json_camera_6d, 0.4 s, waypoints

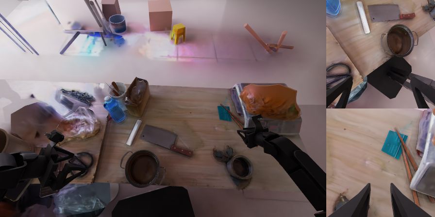R 384 110 652, -23 -17 96, 94 -28 18, 31. L -293 183 450, 50 23 84, 78 31 -55, 92. Base. Camera 745, 1 -47 -88
{"right": {"position": [0.384, 0.110, 0.652], "rotation": [-0.233, -0.946, -0.228, 0.944, -0.276, 0.181], "gripper": 0.031}, "left": {"position": [-0.293, 0.183, 0.450], "rotation": [0.388, -0.921, 0.027, 0.776, 0.311, -0.549], "gripper": 0.092}, "base": [0.000, 0.000, 0.000]}

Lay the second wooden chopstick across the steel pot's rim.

{"right": {"position": [0.502, 0.149, 0.685], "rotation": [-0.160, -0.974, -0.163, 0.978, -0.179, 0.110], "gripper": 0.027}, "left": {"position": [-0.293, 0.182, 0.450], "rotation": [0.387, -0.922, 0.027, 0.776, 0.310, -0.549], "gripper": 0.091}, "base": [0.000, 0.000, 0.000]}
